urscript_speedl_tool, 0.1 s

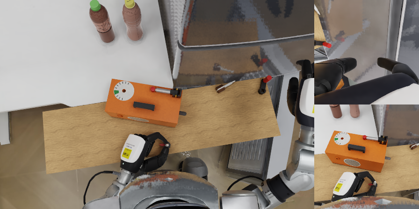R 374 610 220, 1 60 80, -4 -80 60, 38, tips -19 95 190, -19 148 198, -18 100 111, -38 101 108, -57 106 101. L 34 837 38, 93 32 20, -12 -24 96, 8, tips 10 108 185, 11 133 190, 12 102 112, 31 108 109, 50 113 101. Camera 891, 0 98 21, 100 0 0

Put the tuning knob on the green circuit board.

speedl(in_tool([0.000, 0.000, 0.000, 0.00, 0.00, 0.00]), a=5) # right
rq_move(156) # right
set_thumb([0.000, 0.000, 0.000]) # right
set_index([0.000, 0.000, 0.000]) # right
set_middle([0.000, 0.000, 0.000]) # right
set_ring([0.000, 0.000, 0.000]) # right
set_little([0.000, 0.000, 0.000]) # right
speedl(in_tool([-0.049, 0.029, -0.076, -0.05, 0.13, -0.19]), a=5) # left
rq_move(255) # left
set_thumb([0.000, 0.000, 0.000]) # left
set_index([0.000, 0.000, 0.000]) # left
set_middle([0.000, 0.000, 0.000]) # left
set_ring([0.000, 0.000, 0.000]) # left
set_little([0.000, 0.000, 0.000]) # left
